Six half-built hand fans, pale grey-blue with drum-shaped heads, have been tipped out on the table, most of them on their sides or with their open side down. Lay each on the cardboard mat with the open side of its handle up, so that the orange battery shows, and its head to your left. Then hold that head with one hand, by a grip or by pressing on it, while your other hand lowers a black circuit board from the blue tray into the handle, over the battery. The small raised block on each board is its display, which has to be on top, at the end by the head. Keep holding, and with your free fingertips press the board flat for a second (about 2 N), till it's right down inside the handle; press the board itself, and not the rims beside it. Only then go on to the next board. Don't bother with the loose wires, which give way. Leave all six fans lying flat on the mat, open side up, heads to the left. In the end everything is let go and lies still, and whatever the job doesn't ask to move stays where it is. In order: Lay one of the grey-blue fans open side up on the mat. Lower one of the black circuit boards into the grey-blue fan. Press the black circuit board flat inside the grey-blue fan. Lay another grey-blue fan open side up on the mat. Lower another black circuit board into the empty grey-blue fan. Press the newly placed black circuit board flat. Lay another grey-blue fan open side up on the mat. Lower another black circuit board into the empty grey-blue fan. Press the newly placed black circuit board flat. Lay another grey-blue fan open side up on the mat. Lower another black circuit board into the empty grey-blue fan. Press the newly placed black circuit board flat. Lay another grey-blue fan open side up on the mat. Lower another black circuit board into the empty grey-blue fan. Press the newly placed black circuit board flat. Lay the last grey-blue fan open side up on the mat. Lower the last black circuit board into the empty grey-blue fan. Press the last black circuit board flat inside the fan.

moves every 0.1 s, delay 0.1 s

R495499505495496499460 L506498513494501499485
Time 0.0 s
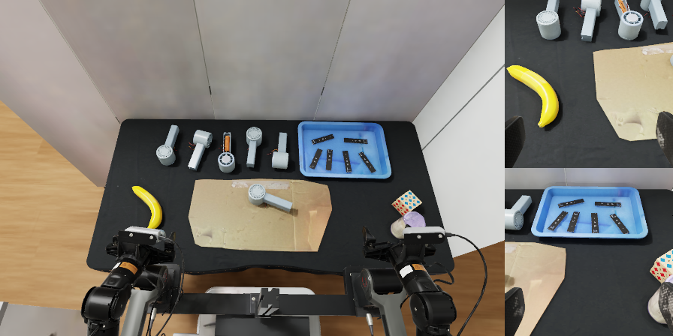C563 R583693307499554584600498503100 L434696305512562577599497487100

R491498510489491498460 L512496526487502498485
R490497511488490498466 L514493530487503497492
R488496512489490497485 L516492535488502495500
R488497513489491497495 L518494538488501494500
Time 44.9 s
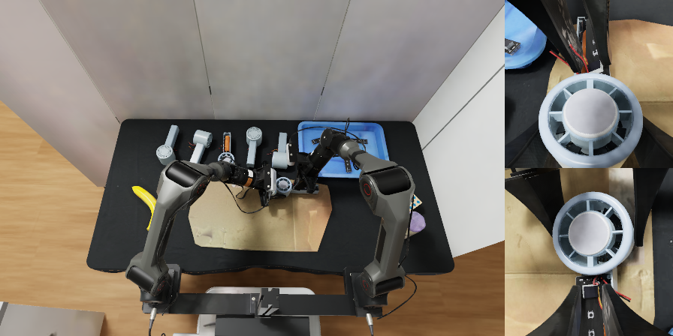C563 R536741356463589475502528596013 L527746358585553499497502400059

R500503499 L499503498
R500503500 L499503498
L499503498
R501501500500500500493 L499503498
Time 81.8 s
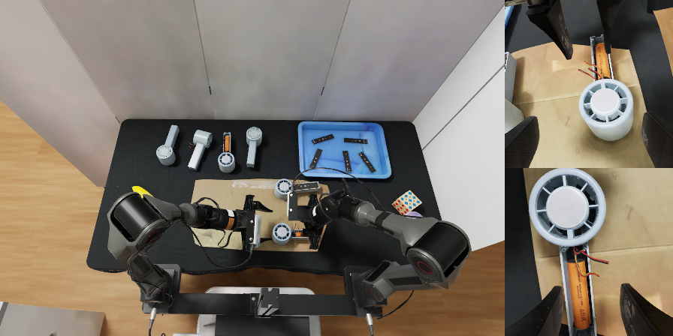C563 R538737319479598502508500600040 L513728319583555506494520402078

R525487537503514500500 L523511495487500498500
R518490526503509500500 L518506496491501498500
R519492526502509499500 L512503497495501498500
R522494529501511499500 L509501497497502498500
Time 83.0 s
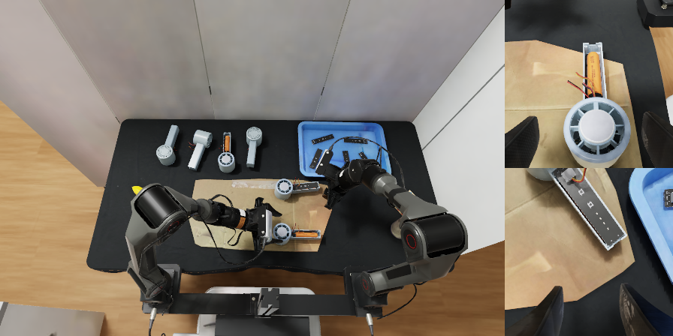C563 R560732349483597516548494587040 L521733318584554497496500400078

R532501530500512499500
R524500522500509499500
R525500522500509500500
R528501523500511500500
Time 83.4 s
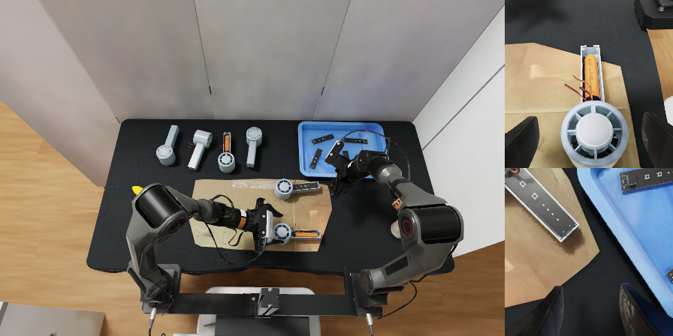C563 R568732357486597518558493581040 L522733317584554496496500400078

R534502528500513500500
R525501520500510500500
R526502520500510501500
R529504521499511501500
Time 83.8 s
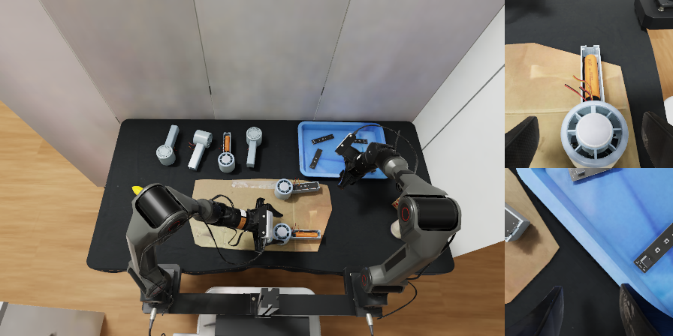C563 R577734365488597520567493574040 L522733317584554496496500400078

R535505525500513501500
R525503518500510502500
R526504517500511502500
R528506520500512503500
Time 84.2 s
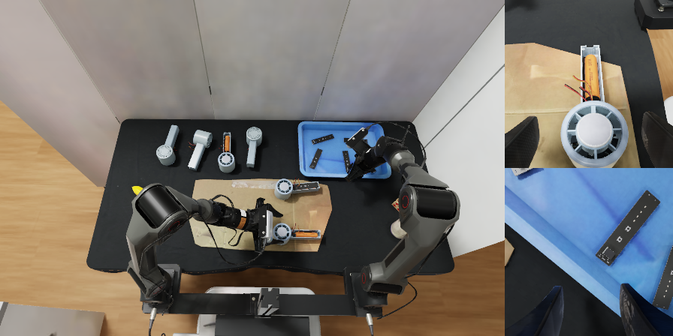C563 R587736371490597521575494565040 L522733317584554496496500400078

R533508523500514503500
R526505517500511503500
R522505514500510503500
R519504512500509503500
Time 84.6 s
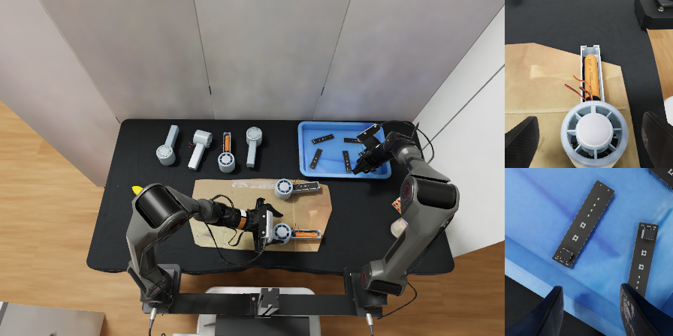C563 R596740377491597522583495555040 L522733317584554496496500400078

R519504511500509503500
R517503510500508503500
R514502508500506502500
R511501507500505502500
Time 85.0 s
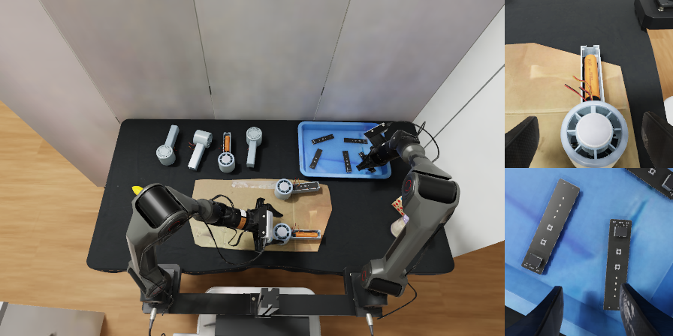C563 R601742381491597523588497548040 L522733317584554496496500400078

R509500505500504502500
R506499504500503502500
R506499503500503502500
R506499504500504502500
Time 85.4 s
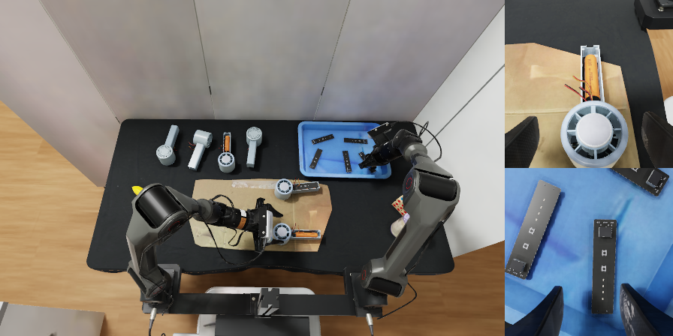C563 R604744382491597524589498545040 L522733317584554496496500400078

R508500504500504502500
R507499504500504502500
R505498502
R502497502
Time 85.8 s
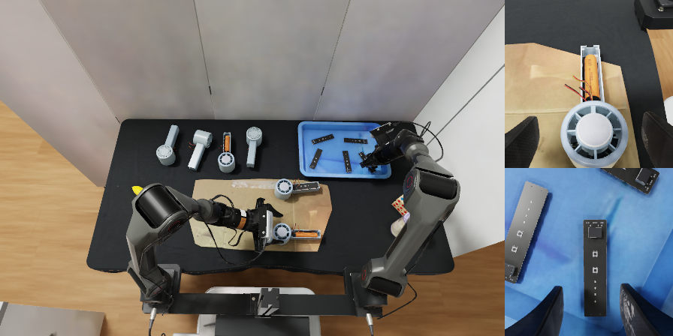C563 R606745383490597524591498542040 L522733317584554496496500400078

R501497501
R501496501
R501496501
R501497501
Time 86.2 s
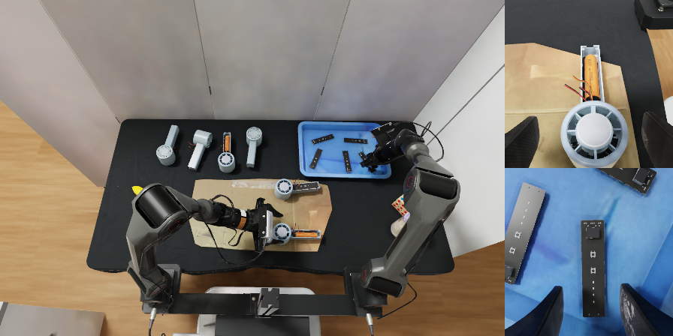C563 R606744383490597524591499541040 L522733317584554496496500400078

R501498500
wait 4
R500506502
R500511503
R501514504
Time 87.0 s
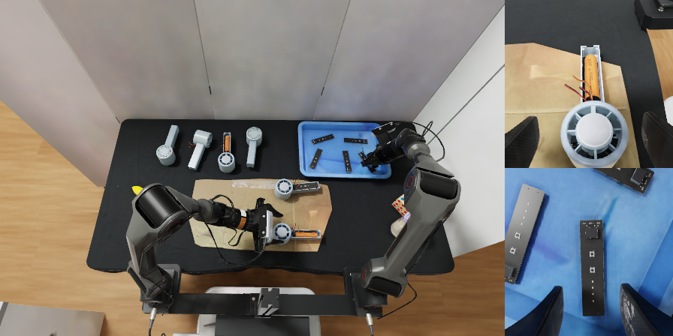C563 R606744383489597524591500541040 L522733317584554496496500400078

R501513505
R501511505
R502510504
R501510504
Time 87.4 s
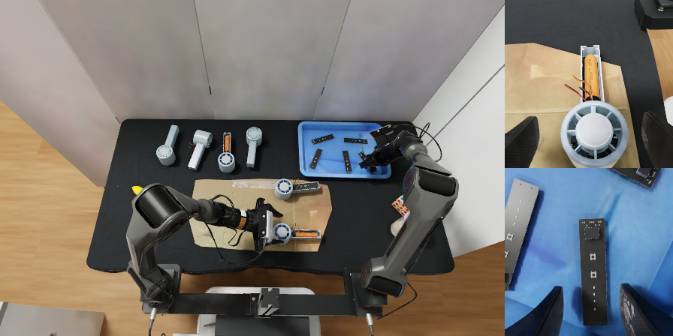C563 R606748384489597523592501540040 L522733317584554496496500400078

R501511503
R501510502
R500509501
R500506500
